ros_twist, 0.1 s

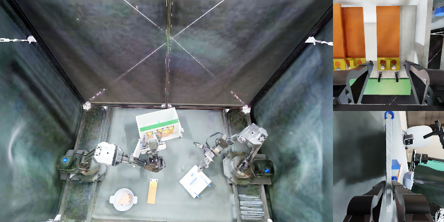R -23 -211 62, -66 65 -37, -27 26 93, 7. L 168 98 117, 95 27 -19, -27 96 0, 57. Camera -238 6 1242, 46 0 -89, 2 -100 2

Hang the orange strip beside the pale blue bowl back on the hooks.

right_twist: {linear: {x: -0.005, y: 0.003, z: 0.007}, angular: {x: 0.00, y: 0.00, z: 0.00}}
right_gripper: {position: 0.000}
left_twist: {linear: {x: -0.104, y: -0.026, z: 0.020}, angular: {x: -0.05, y: 0.15, z: -0.06}}
left_gripper: {position: 0.058}
